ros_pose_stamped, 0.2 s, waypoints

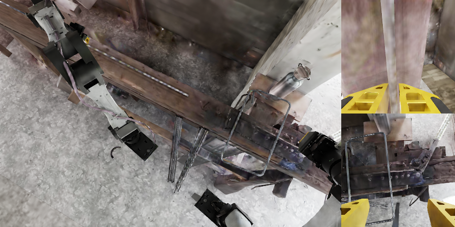R 279 -238 329, 55 6 -83, 9 -100 -1, 59. L 153 619 105, 31 3 -95, 93 20 31, 8. Camera -24 6 874, 22 19 -96, 65 -76 0
right_pose: {position: {x: 0.2794, y: -0.2381, z: 0.3287}, orientation: {x: -0.956, y: -0.044, z: -0.288, w: 0.017}}
right_gripper: {position: 0.0594}
left_pose: {position: {x: 0.1532, y: 0.6186, z: 0.1048}, orientation: {x: 0.624, y: 0.765, z: 0.113, w: 0.113}}
left_gripper: {position: 0.0084}

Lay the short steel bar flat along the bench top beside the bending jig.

right_pose: {position: {x: 0.2797, y: -0.2380, z: 0.3288}, orientation: {x: -0.956, y: -0.044, z: -0.289, w: 0.017}}
right_gripper: {position: 0.0599}
left_pose: {position: {x: 0.1502, y: 0.6087, z: 0.0854}, orientation: {x: 0.622, y: 0.768, z: 0.091, w: 0.121}}
left_gripper: {position: 0.0000}
